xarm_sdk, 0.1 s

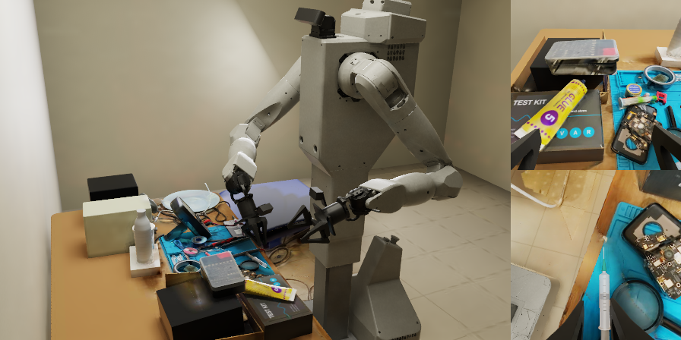R 425 271 78, -20 57 -80, 95 32 -1, 21. L 386 463 198, 95 -1 -33, 0 -100 1, 89. Camera 966 1697 884, -32 -88 -34, -94 34 0
right.set_servo_cartesian([425.2, 271.0, 78.0, -179.2, -36.9, 108.3])
right.set_gripper_position(195)
left.set_servo_cartesian([386.5, 462.8, 198.4, 178.5, -71.0, 1.2])
left.set_gripper_position(844)

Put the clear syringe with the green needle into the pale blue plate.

right.set_servo_cartesian([426.4, 277.1, 77.6, -179.7, -36.6, 109.0])
right.set_gripper_position(211)
